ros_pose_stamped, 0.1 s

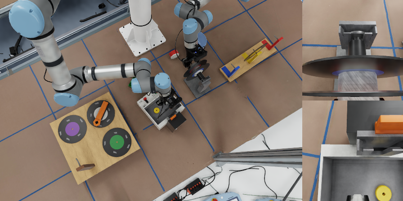R 539 -130 131, 13 2 -99, 16 -99 0, 23. L 429 138 150, 41 1 -91, 2 -100 0, 65. Camera 787 -377 1445, -22 13 -97, 50 86 0
right_pose: {position: {x: 0.5395, y: -0.1298, z: 0.1308}, orientation: {x: -0.994, y: -0.082, z: -0.067, w: 0.005}}
right_gripper: {position: 0.0230}
left_pose: {position: {x: 0.4291, y: 0.1383, z: 0.1503}, orientation: {x: -0.978, y: -0.011, z: -0.207, w: 0.004}}
left_gripper: {position: 0.0647}

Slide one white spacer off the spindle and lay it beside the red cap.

right_pose: {position: {x: 0.5403, y: -0.1294, z: 0.0941}, orientation: {x: -0.994, y: -0.082, z: -0.068, w: 0.005}}
right_gripper: {position: 0.0000}
left_pose: {position: {x: 0.4098, y: 0.1380, z: 0.1522}, orientation: {x: -0.978, y: -0.011, z: -0.207, w: 0.004}}
left_gripper: {position: 0.0252}
